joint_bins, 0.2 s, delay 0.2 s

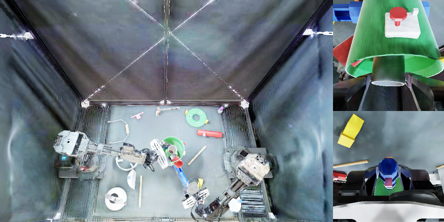R joints 46 20 17 -43 77 130, -150 -126 83, 64 31 -71, -44 90 0, 34. L joints -7 3 12 38 43 123, 24 -32 226, 34 -62 -71, 88 47 2, 52. Camera -248 10 1228, 45 -1 -89, 0 -100 1

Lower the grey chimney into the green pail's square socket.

128 128 128 128 128 128 198 128 128 128 127 128 130 255
